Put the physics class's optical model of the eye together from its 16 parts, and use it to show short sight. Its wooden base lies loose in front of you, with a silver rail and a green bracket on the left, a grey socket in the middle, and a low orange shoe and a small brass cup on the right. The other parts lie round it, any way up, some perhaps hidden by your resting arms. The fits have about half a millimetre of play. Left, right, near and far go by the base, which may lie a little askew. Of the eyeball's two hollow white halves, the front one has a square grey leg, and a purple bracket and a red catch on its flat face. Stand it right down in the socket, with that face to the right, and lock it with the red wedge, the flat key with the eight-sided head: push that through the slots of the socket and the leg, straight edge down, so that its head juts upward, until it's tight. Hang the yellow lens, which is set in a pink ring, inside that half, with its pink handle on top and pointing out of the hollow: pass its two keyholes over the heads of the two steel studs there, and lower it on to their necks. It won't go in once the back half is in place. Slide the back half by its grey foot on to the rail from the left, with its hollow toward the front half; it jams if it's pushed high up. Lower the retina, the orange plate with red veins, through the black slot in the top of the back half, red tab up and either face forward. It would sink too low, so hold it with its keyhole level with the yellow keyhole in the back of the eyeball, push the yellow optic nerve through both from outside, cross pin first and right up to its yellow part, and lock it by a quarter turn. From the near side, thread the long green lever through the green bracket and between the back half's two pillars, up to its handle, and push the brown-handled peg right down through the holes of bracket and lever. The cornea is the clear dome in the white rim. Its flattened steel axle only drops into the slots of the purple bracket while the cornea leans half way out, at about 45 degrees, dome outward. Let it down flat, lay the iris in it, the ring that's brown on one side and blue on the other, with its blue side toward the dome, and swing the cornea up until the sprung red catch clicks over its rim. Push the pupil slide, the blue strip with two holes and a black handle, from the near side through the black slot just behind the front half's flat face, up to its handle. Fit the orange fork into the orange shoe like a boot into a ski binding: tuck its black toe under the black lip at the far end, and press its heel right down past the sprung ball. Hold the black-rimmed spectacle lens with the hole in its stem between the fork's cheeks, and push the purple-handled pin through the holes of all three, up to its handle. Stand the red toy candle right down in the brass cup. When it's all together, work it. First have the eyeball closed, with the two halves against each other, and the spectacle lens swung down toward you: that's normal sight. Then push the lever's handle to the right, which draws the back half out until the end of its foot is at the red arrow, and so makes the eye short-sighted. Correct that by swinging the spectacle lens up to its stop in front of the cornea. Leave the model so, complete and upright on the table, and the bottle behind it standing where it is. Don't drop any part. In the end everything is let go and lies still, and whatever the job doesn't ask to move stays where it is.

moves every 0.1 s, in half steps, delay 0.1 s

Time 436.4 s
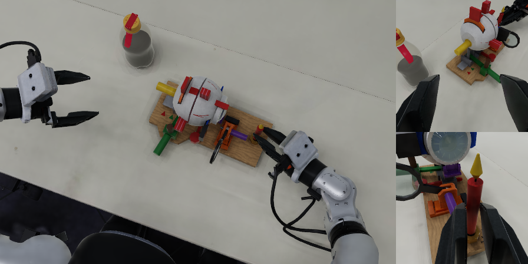C575 R524719307429524566568499573011e551680242 L454692315587543524527498404058e404656262

R502510499
R500508500
R500508500
R500508500
R500508500
R500508500
R500508500
R500508500
R500508500
R500508500
R500504500
R500500500
R500498500
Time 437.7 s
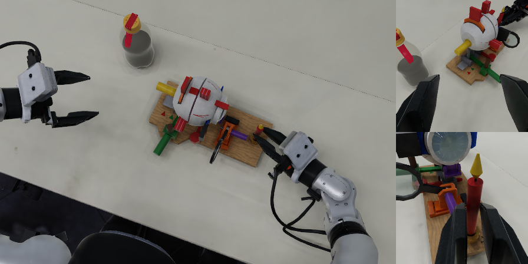C575 R524720307429524566568500573011e551680242 L454692315587543524527498404058e404656262

R501494502498502501490
R501494502
hold
R501498502
R501500502
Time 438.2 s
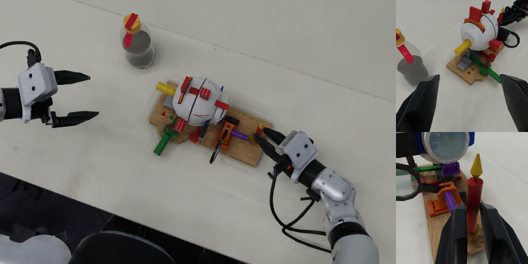C575 R524720307430525567569500573011e552679242 L454692315587543524527498404058e404656262

R502500499
R503500497
R499500498
R499500498
R497500499
R496500499
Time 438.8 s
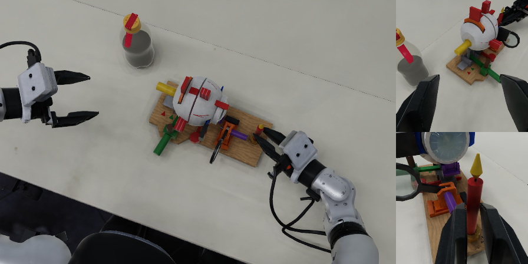C575 R524720307430525567569500572011e552680242 L454692315587543524527498404058e404656262

R499500503
R499500504
R501500504
R501498504
R503496501
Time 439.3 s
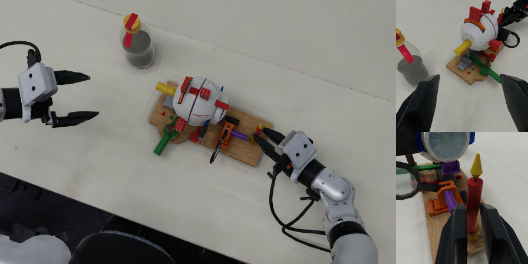C575 R524720308429525566569500573011e551680242 L454692315587543524527498404058e404656262

R504496501
R502496499
R501496497
R502500499
R501504502
R501504502
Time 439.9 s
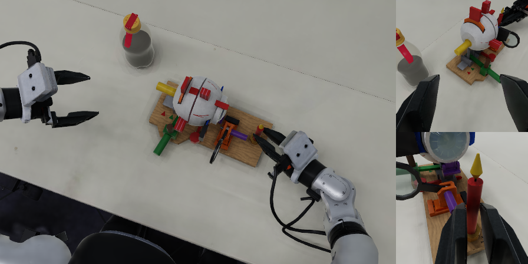C575 R524720307430525566569501573011e551680242 L454692315587543524527498404058e404656262

hold
hold
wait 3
R500502500
R499506498503498501490
R499510498
